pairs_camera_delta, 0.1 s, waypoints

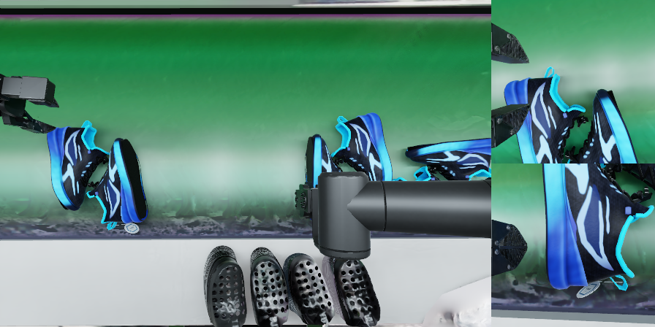R 154 106 750, -1 12 99, 0 99 -12, 0. L -489 -119 676, 0 13 99, -5 99 -13, 53. Camera 850, 0 -13 -99

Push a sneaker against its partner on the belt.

R: position x=+2 y=+10 z=+37 rotation rx=-0.5 ry=+0.2 rz=+0.4 | L: position x=+0 y=+0 z=+0 rotation rx=+0.0 ry=-0.8 rz=+0.3 grip=+1
